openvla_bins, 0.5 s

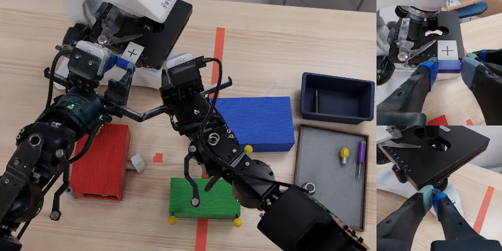R -35 -100 796, -37 -68 63, 92 -37 14, 0. L -105 -98 723, 41 -65 64, 90 42 -15, 25. Camera 890, 0 -35 -94

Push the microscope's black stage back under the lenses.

126 126 128 128 128 126 0 128 128 128 128 128 128 42
